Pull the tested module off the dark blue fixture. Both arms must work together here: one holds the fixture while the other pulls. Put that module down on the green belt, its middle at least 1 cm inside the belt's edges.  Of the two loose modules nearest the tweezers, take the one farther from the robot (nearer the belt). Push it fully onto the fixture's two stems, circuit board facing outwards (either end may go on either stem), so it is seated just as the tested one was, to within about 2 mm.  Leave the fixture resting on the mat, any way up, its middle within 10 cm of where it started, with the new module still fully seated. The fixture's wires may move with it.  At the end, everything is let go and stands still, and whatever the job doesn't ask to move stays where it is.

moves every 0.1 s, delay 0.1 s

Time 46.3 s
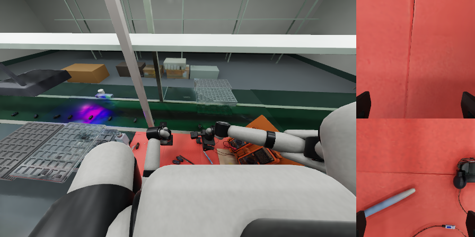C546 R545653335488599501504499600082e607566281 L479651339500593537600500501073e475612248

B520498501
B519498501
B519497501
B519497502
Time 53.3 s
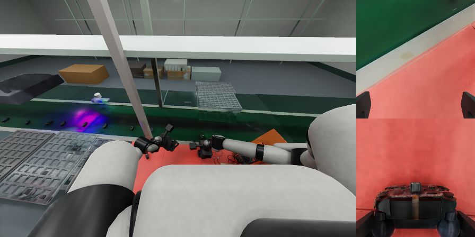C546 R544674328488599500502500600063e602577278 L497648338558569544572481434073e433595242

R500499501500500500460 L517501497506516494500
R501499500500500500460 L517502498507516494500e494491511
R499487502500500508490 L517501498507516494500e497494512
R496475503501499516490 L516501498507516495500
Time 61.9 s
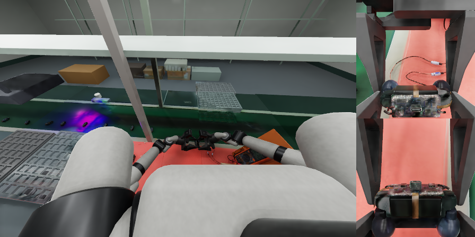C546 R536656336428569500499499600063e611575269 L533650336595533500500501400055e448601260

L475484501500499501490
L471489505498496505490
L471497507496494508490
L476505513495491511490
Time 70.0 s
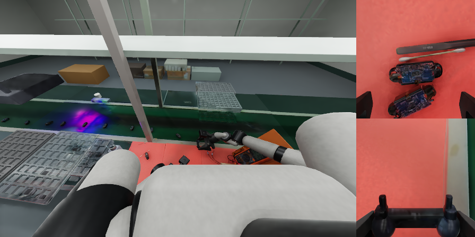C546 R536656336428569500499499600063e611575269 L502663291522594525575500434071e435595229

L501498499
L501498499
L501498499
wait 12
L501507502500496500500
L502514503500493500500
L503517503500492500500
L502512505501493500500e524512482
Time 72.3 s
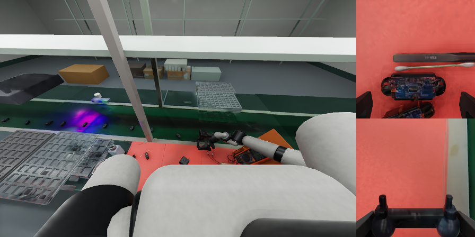C546 R536656336428569500499499600063e611575269 L504669292520594528581500442071e444599222

L502507504e513505495
L502505505e513505494
L502504501
L500502500
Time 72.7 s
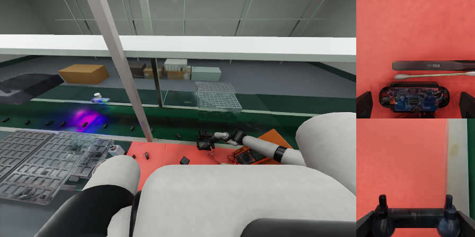C546 R536656336428569500499499600063e611575269 L504672293519594529582501442071e448601221

L499501502
L499500502
L499500502
L499500502
L498500501
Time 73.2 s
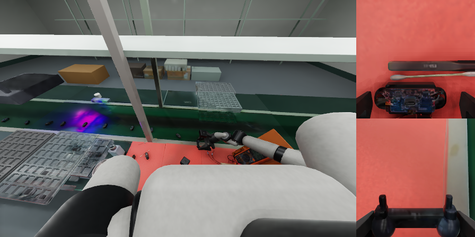C546 R536656336428569500499499600063e611575269 L505673292520594528582500442071e448601221

hold
hold
hold
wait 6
L500499500500499500460
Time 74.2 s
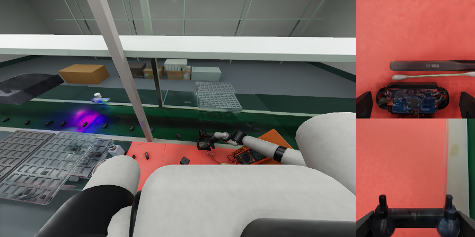C546 R536656336428569500499499600063e611575269 L505673292519594528582500442071e448601221

L500499500500499500460
L501499500500500500460
L501499499500500500460
L500499500500500500460
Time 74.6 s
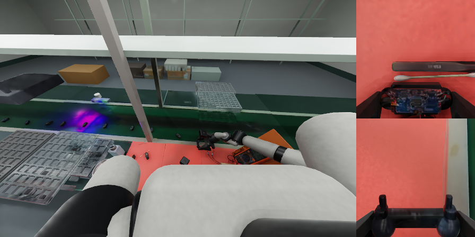C546 R536656336428569500499499600063e611575269 L504673293519594528582500443055e448601221

L500499500500500500460
L501483503501502498490
L502467507502504496490
L505467515504509491490
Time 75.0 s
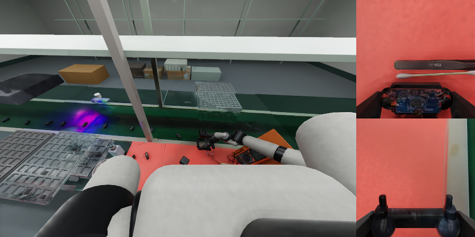C546 R536656336428569500499499600063e611575269 L504669293520594528581500442055e446600222

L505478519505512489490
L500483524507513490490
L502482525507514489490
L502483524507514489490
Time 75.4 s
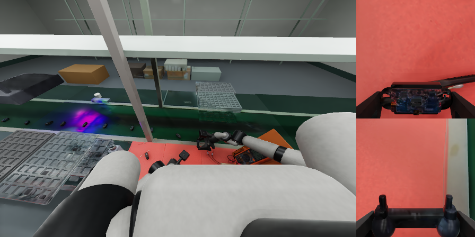C546 R536656336428569500499499600063e611575269 L507660300539587530571492430052e435594229

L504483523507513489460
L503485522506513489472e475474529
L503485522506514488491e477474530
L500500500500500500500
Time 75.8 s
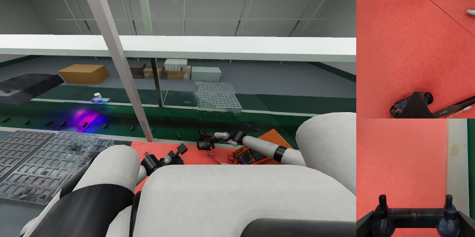C546 R536656336428569500499499600063e611575269 L509654309559575529555489417000e427588237

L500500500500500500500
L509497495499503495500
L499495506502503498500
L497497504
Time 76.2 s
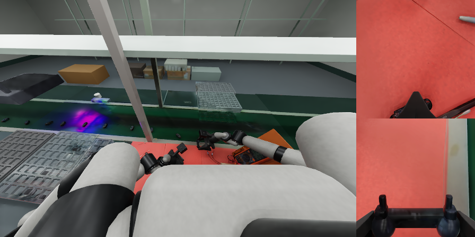C546 R536656336428569500499499600063e611575269 L510654309562574527552487416000e425585240

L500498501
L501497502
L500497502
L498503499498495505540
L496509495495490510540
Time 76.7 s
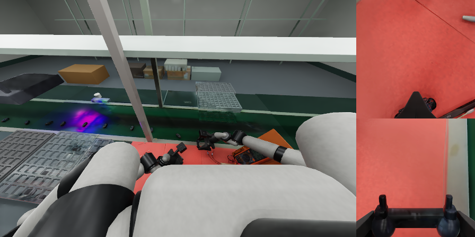C546 R536656336428569500499499600063e611575269 L509655310560575528553488416004e425586240

L498510494494488512540
L499508495495489512540e516515504
L500504497497493507530e508506507
L498504499497494506515
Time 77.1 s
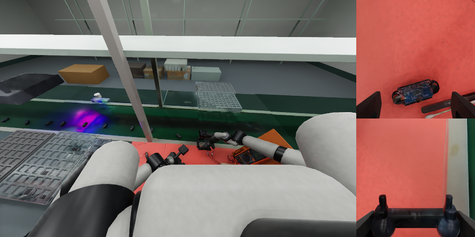C546 R536656336428569500499499600063e611575269 L508660307543586529566492425062e430591240

L495505501498493508500
L499506497497493507500
L502503496497496503500
L502505493496496503500
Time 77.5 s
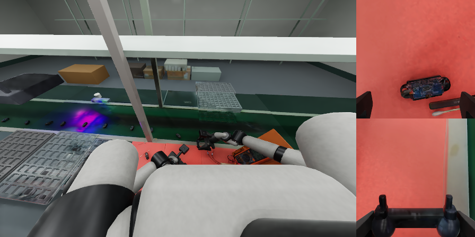C546 R536656336428569500499499600063e611575269 L505661308532590530572497431071e435595240

L499506494497494505500e520514488
L500506494496493506500e525517485
L500506494496494506500
L501502498498496503500
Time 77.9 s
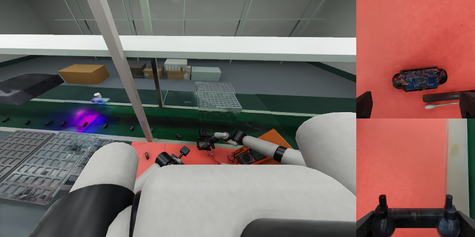C546 R536656336428569500499499600063e611575269 L505664305524593527577499436071e441600237

hold
L499500498e505501494
L499500498e504501494
L502499497
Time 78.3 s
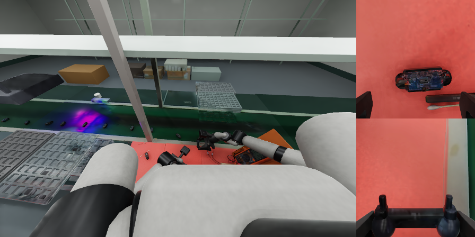C546 R536656336428569500499499600063e611575269 L504665306520594527579501438071e444602236

L502499498
hold
hold
hold
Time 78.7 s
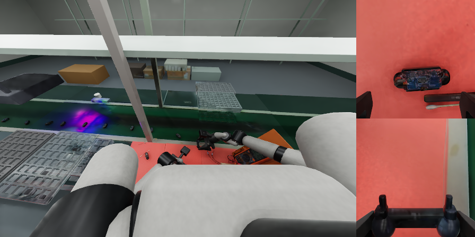C546 R536656336428569500499499600063e611575269 L505665305520594527579501438071e445602235

hold
hold
hold
hold
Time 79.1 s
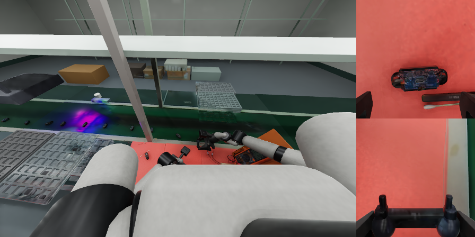C546 R536656336428569500499499600063e611575269 L505665305521594526579500438071e445602235

hold
L501505501501497500500
L503511501501494500500
L503513500500494500500
L501509500500495500500
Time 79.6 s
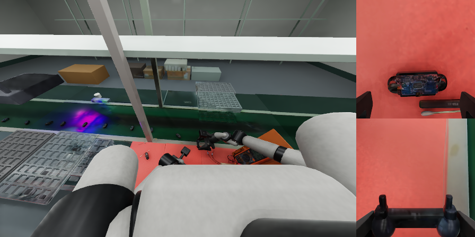C546 R536656336428569500499499600063e611575269 L506667305520594527581499442071e448604233

L500506504501497501500e514505491
L500506503e514504492
L503507500
L502508500
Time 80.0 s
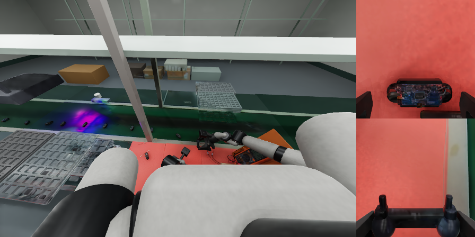C546 R536656336428569500499499600063e611575269 L506670306519594529583501445071e453606231

L501507503
L501504503
L501501502e506501496
L500499502e505501496
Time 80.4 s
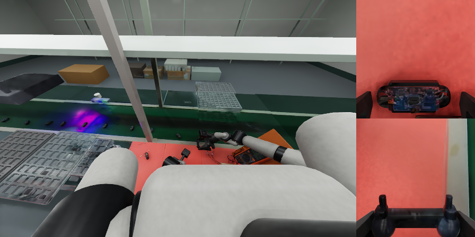C546 R536656336428569500499499600063e611575269 L507673306518594528583500445071e454606231

hold
L501499499
hold
hold
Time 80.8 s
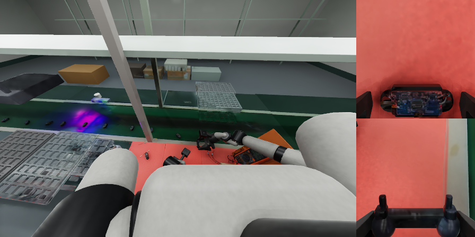C546 R536656336428569500499499600063e611575269 L507673306519594528583500445071e455606230

hold
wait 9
L500499500500499500460
L500499500500499500460
L500499500500500500460
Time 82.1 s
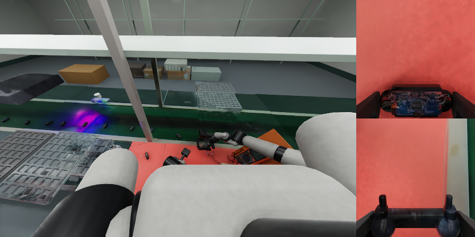C546 R536656336428569500499499600063e611575269 L507673306519594528583500445056e455606230

L500500499500500500460
L500499499500500500460
L500499500500500500460
L501483502501502498490
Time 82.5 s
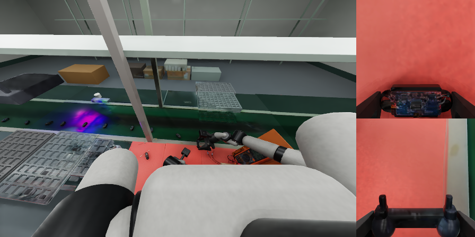C546 R536656336428569500499499600063e611575269 L507673306519594528584500445055e455606230

L501467504502504496490
L504467510505509492490
L504478513506513490490
L501484515506514489490
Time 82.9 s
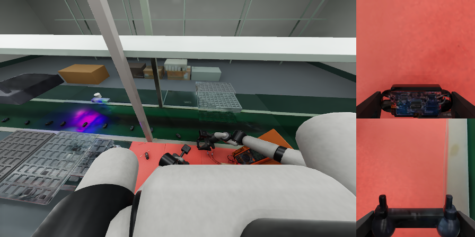C546 R536656336428569500499499600063e611575269 L508664308526592530580497441055e450605231

L501483517507514489490
L502483517507514489490
L503483515507514489490e468475520
L503483515507514489490e470474521
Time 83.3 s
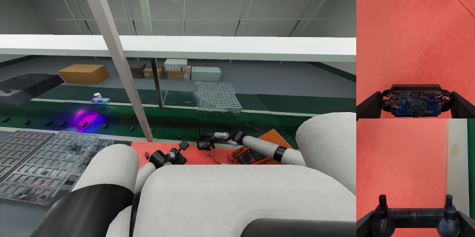C546 R536656336428569500499499600063e611575269 L510657315549581532565491424055e437597236

L499485516507515490490
L501485515506515489490
L501484515506514489490
L502484515506513489490
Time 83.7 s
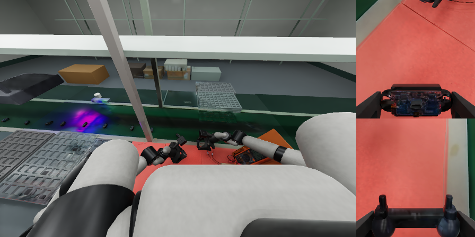C546 R536656336428569500499499600063e611575269 L511651321567569527547489412055e428589243

L502484515507514489490e492488516
L507486515507514488490e498494518
L510488516507514489490
L519491516506514488490
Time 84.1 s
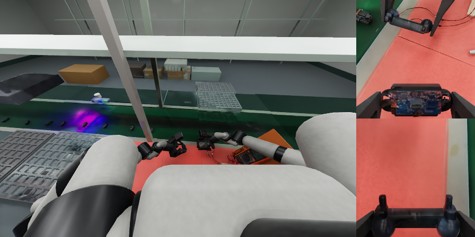C546 R536656336428569500499499600063e611575269 L513646327582554519528492404055e427587248

L524493516507514488490
L517494512505508492490
L515495509504507494490
L516496508504509494490
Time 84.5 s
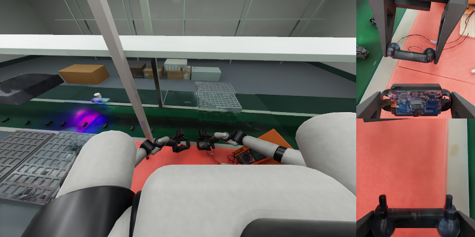C546 R536656336428569500499499600063e611575269 L519645332590541511513496401055e433593253

L516497510504508494490
L512494507503505495490
L510497503502503497490
L509501501501503499490
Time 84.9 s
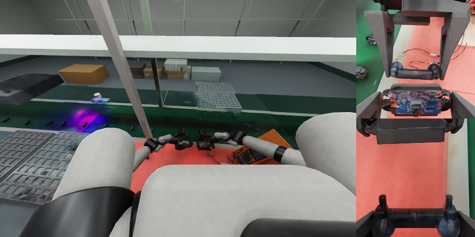C546 R536656336428569500499499600063e611575269 L524645335594535505506500400055e439596257

L509502500501503499490
L509500501501503499490
L508500502
L509500501501502499490
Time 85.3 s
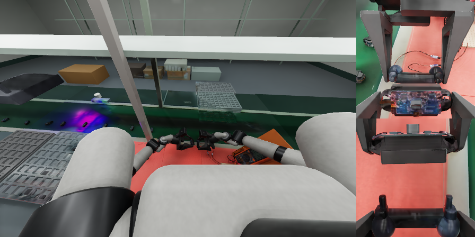C546 R536656336428569500499499600063e611575269 L526646335594534504504500400055e441598258

L507499501502502498490
L504499499
L502498499
L501498499
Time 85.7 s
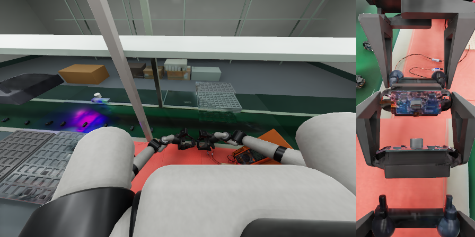C546 R536656336428569500499499600063e611575269 L528647336595532503503501400055e443599259

L501498499
L501498499
L501498500
L501498500
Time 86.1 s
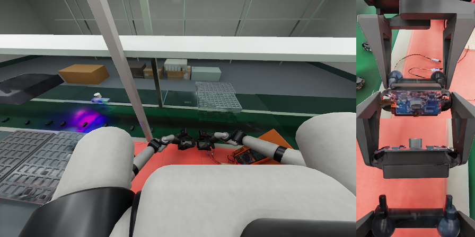C546 R536656336428569500499499600063e611575269 L528647336595532502502501400055e443599259

hold
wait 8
L505502500500502501490
L510505499500504501490
L512505500
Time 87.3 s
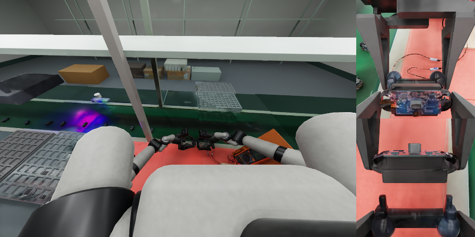C546 R536656336428569500499499600063e611575269 L529648336594533500500501400055e444599260

L510505501
L509506501
L510506500
L506503500
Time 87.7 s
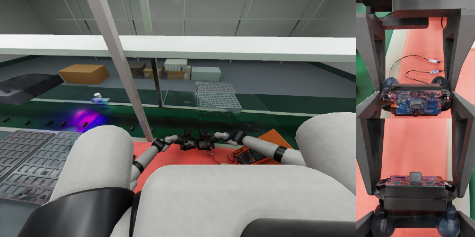C546 R536656336428570500499500600063e611575269 L533650336594533499498502400055e448600262

R497496500 L506503500499499499490
R496496500 L507504500498498499490
R495495500 L506503499
R494494500 L505503499498498500490
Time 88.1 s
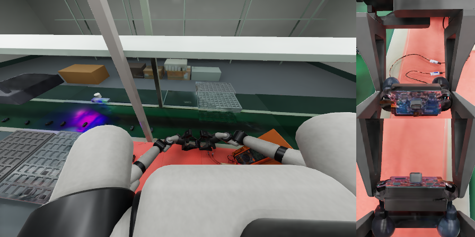C546 R538657336429571500500500600063e611575269 L535651336595532499498501400055e449601262

R494495500 L505503499497497500490
R497498500 L504503500498498500490
R497497500 L503502500500499500490
R496496501 L500499500
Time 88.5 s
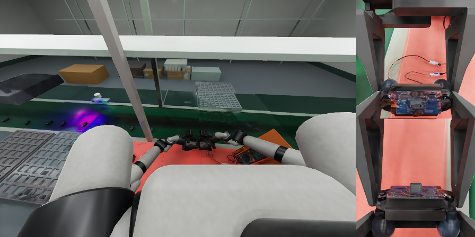C546 R537656336429570500500500600063e611575269 L535652336595533499499500400055e450601263

R496496501 L497497500
R496496500 L496497500
R497497500 L498498500
R498497500
